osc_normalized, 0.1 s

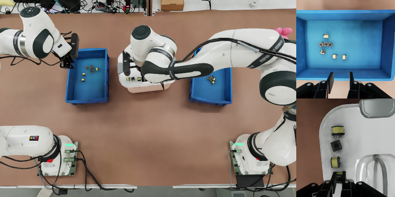R 357 46 180, 1 -1 -100, 100 7 1, 15. L 418 439 212, -1 0 -100, -100 -6 1, 34. Camera -87 23 1040, 35 0 -94, 0 -100 -1

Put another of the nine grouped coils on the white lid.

[0.001, -0.001, -0.014, -0.004, -0.004, -0.002, 1.00, 0.000, 0.000, 0.000, 0.000, 0.000, 0.000, 0.25]
